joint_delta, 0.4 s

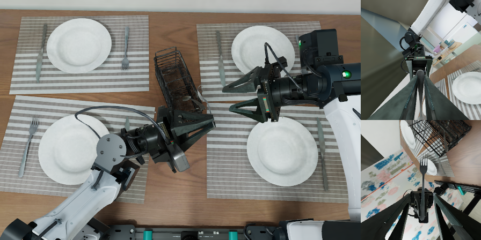R joints 7 89 91 -74 -59 54, 292 -74 314, 8 86 -50, -58 -37 -73, 45. L joints -30 72 28 68 46 32, 228 -17 333, 20 -94 28, -58 -34 -74, 13. Camera 28 50 907, 34 -2 -94, 1 -100 2

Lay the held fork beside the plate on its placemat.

R508479492503494506501 L502490490497489503487
